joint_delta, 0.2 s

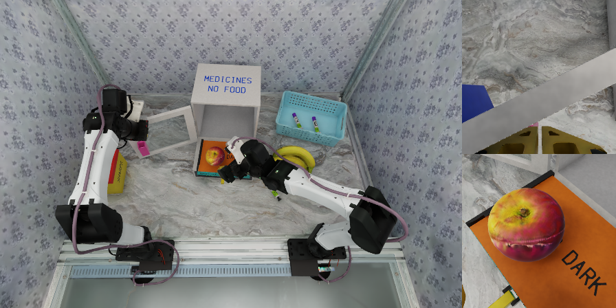R joints 49 79 52 -11 2 1, 274 -4 187, 55 57 -61, 72 -69 1, 92. L joints 1 82 85 -63 4 7, 347 307 258, 50 -5 -86, -10 -100 0, 0. Camera -161 -1 978, 50 0 -86, -1 -100 0

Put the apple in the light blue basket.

R496505501525477490501
